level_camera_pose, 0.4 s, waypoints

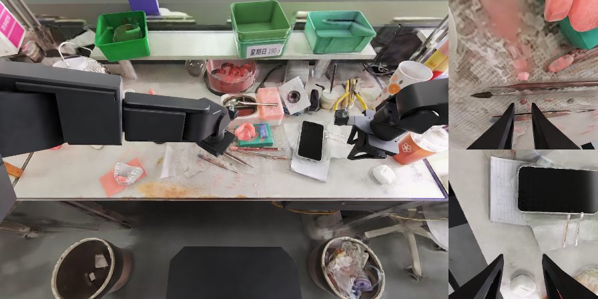R 320 442 258, -15 99 5, 27 0 96, 45. L -36 518 295, 0 100 0, 82 0 -57, 19. Base. Camera 538, -1 86 51, 100 2 0
R580611314485599505527500596045 L491629324500600500582500443019 B500500500

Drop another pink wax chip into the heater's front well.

L491630324500600500582500443019
